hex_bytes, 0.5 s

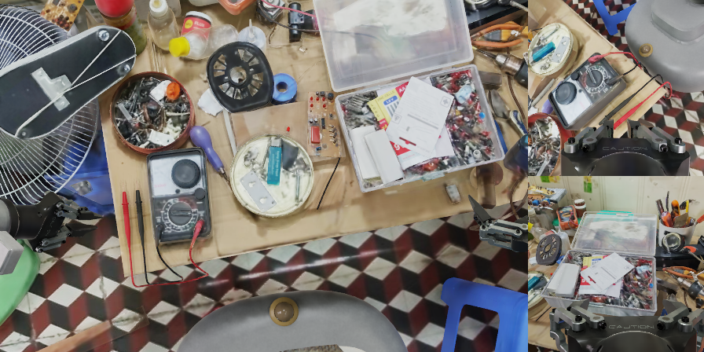R 346 950 170, -30 60 74, 93 1 37, 101. L -275 1061 127, 50 86 10, -47 37 -80, 20. Camera 1165, 0 98 19, 100 0 0

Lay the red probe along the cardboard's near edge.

8008008008008008000007D07DA92358D818BDBCDD
